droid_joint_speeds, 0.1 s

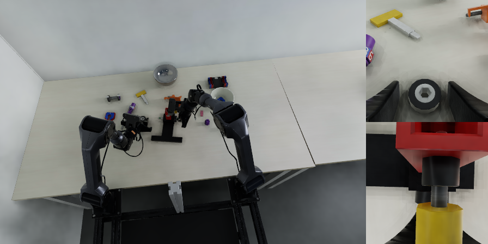R joints 27 126 -83 27 44 -75, 387 -54 27, 5 33 -94, 99 -16 0, 15. L joints -21 125 -35 0 -56 0, 409 154 16, 81 -30 -50, -35 -94 0, 53. Camera -156 -33 998, 47 -3 -88, -9 -100 -1

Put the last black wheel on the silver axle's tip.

[0.00, 0.00, 0.00, 0.00, 0.00, 0.00, 1.00, 0.00, 0.00, 0.00, 0.00, 0.00, 0.00, 0.47]
